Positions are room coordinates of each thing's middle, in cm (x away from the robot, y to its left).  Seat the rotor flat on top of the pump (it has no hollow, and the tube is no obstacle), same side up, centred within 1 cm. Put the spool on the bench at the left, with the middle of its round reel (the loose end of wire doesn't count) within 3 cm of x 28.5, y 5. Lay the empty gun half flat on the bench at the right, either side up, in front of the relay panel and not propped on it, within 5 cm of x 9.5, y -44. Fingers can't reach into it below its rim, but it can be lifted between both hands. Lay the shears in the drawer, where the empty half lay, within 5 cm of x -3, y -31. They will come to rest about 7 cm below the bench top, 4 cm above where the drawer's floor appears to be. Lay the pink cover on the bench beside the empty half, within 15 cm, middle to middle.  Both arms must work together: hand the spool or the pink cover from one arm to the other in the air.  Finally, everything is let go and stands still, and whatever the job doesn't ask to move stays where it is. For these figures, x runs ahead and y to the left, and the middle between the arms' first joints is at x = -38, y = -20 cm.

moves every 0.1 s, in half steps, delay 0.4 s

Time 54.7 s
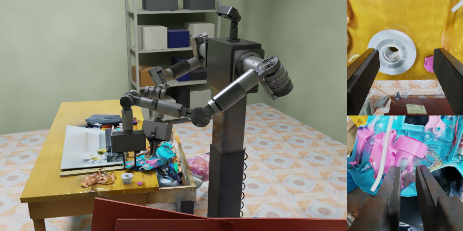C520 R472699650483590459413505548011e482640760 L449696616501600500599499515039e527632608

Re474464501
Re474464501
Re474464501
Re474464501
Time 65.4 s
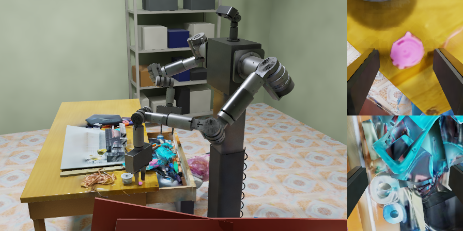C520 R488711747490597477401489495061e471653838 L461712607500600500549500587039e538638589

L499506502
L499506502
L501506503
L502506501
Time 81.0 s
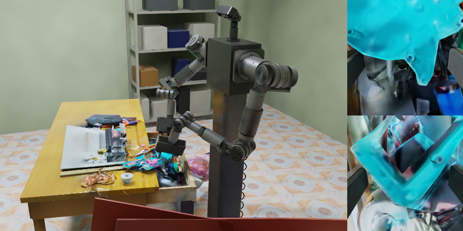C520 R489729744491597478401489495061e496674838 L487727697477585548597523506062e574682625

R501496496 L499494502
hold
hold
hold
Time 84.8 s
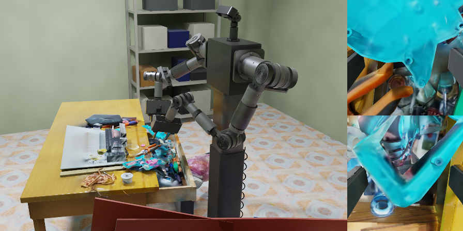C520 R473706761496597477403490477061e486662851 L479705715468585542594523525062e561676641

R478498503498502499500 L471498504
R478498503 L473496505
R477498504500502500500 L474494508500504500500
R475498504 L475496510
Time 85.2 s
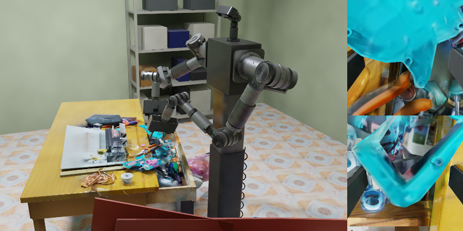C520 R468706763495597478403490478061e486661851 L473705716469585543594523524063e556673641

R475498504497502501500 L473496509e472478490
R477498504 L473496509501504503500e471476487
R477500504500504500500 L473496505
R478500503 L475498506
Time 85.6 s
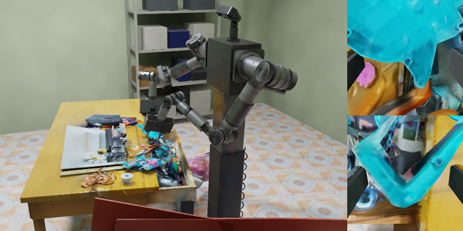C520 R463706764495597477403490479061e485660852 L468705717470585543595523522063e551669640

R478498503 L474496508
R477498504 L474496508500504500500e471474498
R477498504500502500500 L475496510e470472495
R478498503 L473496505
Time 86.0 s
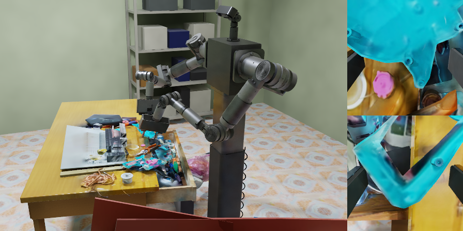C520 R459706765495597477402490481061e485659853 L462705718470585544595523521063e546665639

R478502503497504501500 L475500506
R480506503 L476502508500504500500
R486510503 L483506507
R491512501 L488508504
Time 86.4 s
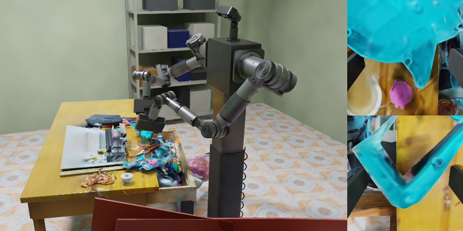C520 R454706766495597477402490482061e484658853 L458705719470585544595523520063e542661639

R496514501 L496512505e492494493
R498514499 L499512504e495496490
R499512502 L497508497
R501506504 L499504496
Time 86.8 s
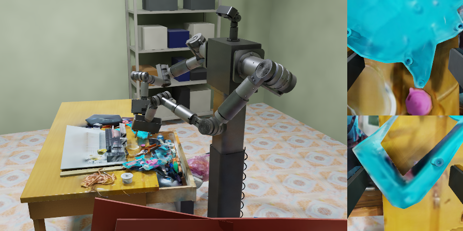C520 R450707767494597476402489483061e484658854 L453706720471585544596523518063e539657641

R501504509 L500502494
R500502511 L502504490
R498486516 L500488481
R495472519 L499472472
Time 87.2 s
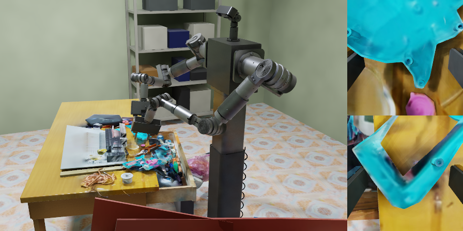C520 R449710767493597476402489483061e485658855 L452708721471585545596523518062e538656640

R496456511502504501519 L508456450497496497518
R497444501503506499519 L518444428494494494518
R503438463503518497505 L523438419492494493500
R509436433506532496500 L527438414491492490500
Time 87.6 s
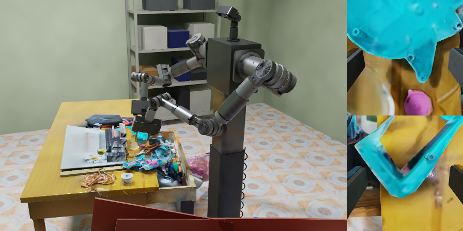C520 R450708769494597475402490483061e485658856 L453706719472584546596523517062e538657638

R514434416506532496500 L527438414491492490500
R514436414506532494500 L526440411491492490500
R516436414506534494500 L526438411491492490500e484468443
R515434416506534496500 L526438411491492490500e485464441
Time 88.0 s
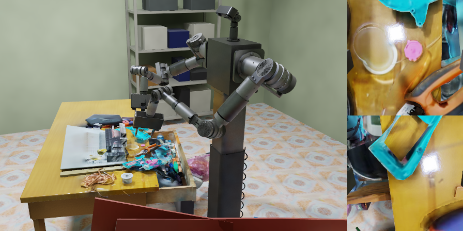C520 R451697767494598480400493496080e479655849 L458695705475588540596518520080e537655629

R518434415506532496500e481480363 L526436410490492492500
R520436416506532494500e490474362 L528436412491492490500
R522440416507532492500 L526442418493492491500
R517440423506534494500 L522442421492492493500
